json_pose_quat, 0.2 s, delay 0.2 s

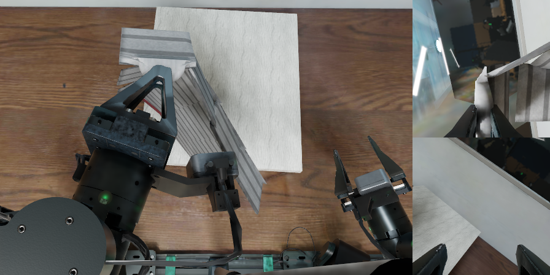R 191 -213 355, 95 31 2, 26 -81 52, 55. L 183 81 608, 96 -29 -7, -1 18 -98, 12. Camera 23 38 904, 33 -1 -95, 0 -100 1
{"right": {"position": [0.191, -0.213, 0.355], "rotation": [0.084, 0.635, 0.295, 0.709], "gripper": 0.055}, "left": {"position": [0.183, 0.081, 0.608], "rotation": [0.454, -0.383, 0.621, -0.511], "gripper": 0.012}}

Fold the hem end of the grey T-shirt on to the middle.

{"right": {"position": [0.184, -0.206, 0.368], "rotation": [0.085, 0.620, 0.311, 0.715], "gripper": 0.056}, "left": {"position": [0.185, 0.075, 0.602], "rotation": [0.470, -0.383, 0.624, -0.493], "gripper": 0.000}}
